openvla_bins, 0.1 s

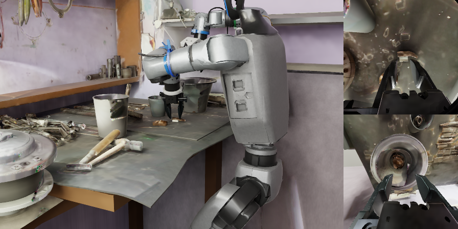R 87 -173 1343, -15 97 20, -81 -24 53, 50. L 11 4 1193, 8 85 52, 97 4 -23, 27. Camera 272, -1 -98 -21

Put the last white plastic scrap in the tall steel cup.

128 128 128 128 128 128 155 128 129 128 128 128 128 84
